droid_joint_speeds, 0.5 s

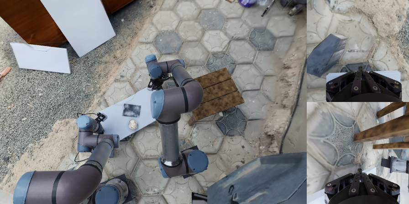R joints 80 -52 91 -89 -99 -103, 479 -241 81, -66 -3 -75, -74 -11 66, 0. L joints 70 -79 139 -152 -94 65, 400 231 74, 0 -7 -100, 99 11 -1, 0. Camera 64 -19 1343, 30 -11 -95, -35 -94 0

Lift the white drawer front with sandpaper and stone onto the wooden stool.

[-0.06, -0.26, -0.18, 0.44, -0.04, -0.05, 1.00, 0.03, -0.46, -0.23, 0.61, -0.17, 0.03, 1.00]
